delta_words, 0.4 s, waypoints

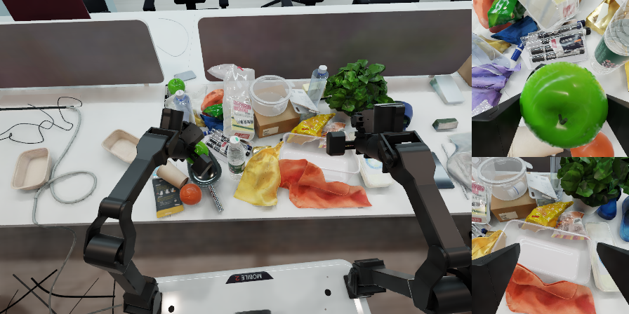R 317 606 463, -5 67 74, 100 0 7, 85. L -150 712 493, 27 83 49, 72 17 -68, 74. Camera 876, -2 83 55, 100 2 0

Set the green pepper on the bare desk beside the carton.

R left 51 up 45 near 13 tipaway 1 ccw 3 tipleft 13 L right 42 up 46 near 50 tipaway 12 ccw 2 tipright 20 close 7
